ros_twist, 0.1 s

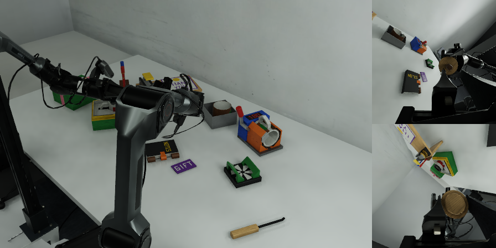R 330 23 200, 4 95 -32, -75 -18 -63, 57. L 302 68 207, 52 -85 -10, -52 -41 75, 37. Camera -274 -748 738, 60 59 -54, 70 -71 -1

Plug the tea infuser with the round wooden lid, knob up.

right_twist: {linear: {x: 0.004, y: -0.003, z: 0.001}, angular: {x: 0.00, y: 0.00, z: 0.00}}
right_gripper: {position: 0.052}
left_twist: {linear: {x: 0.000, y: 0.000, z: 0.000}, angular: {x: 0.00, y: 0.00, z: 0.00}}
left_gripper: {position: 0.037}
